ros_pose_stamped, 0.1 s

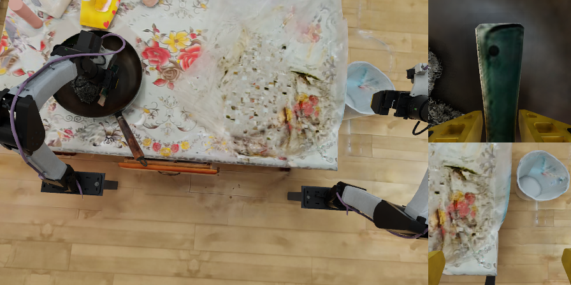R 271 -503 317, 46 0 -89, 2 -100 1, 94. L 367 371 52, 13 -9 -99, -22 -97 6, 29. Camera -3 1 1036, 17 -3 -98, 6 -100 4
right_pose: {position: {x: 0.2711, y: -0.5030, z: 0.3170}, orientation: {x: 0.971, y: 0.011, z: 0.237, w: 0.003}}
right_gripper: {position: 0.0944}
left_pose: {position: {x: 0.3668, y: 0.3706, z: 0.0522}, orientation: {x: 0.991, y: -0.109, z: 0.072, w: 0.038}}
left_gripper: {position: 0.0290}

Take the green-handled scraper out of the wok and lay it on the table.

left_pose: {position: {x: 0.3567, y: 0.3891, z: 0.1106}, orientation: {x: 0.994, y: -0.055, z: 0.084, w: 0.032}}
left_gripper: {position: 0.0000}
